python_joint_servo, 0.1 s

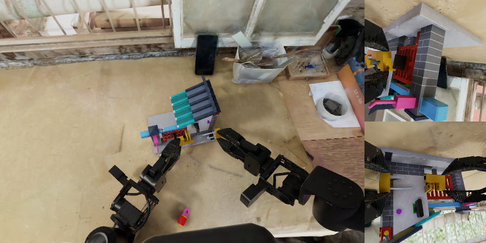R joints -32 -86 76 -144 24 22 -11, 385 -123 83, 71 62 -32, 33 10 94, 35. L joints 16 45 -39 -136 115 -18 3, 369 10 74, 79 -61 -10, 17 5 98, 35. Camera 164 16 718, 40 -3 -91, -7 -100 0
right.servo_j([-0.560, -1.508, 1.328, -2.514, 0.421, 0.380, -0.196])
right.gripper.move(0.035)
left.servo_j([0.286, 0.787, -0.680, -2.371, 2.009, -0.312, 0.048])
left.gripper.move(0.035)

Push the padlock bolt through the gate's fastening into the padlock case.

right.servo_j([-0.509, -1.374, 1.379, -2.463, 0.550, 0.465, -0.278])
right.gripper.move(0.019)
left.gripper.move(0.020)
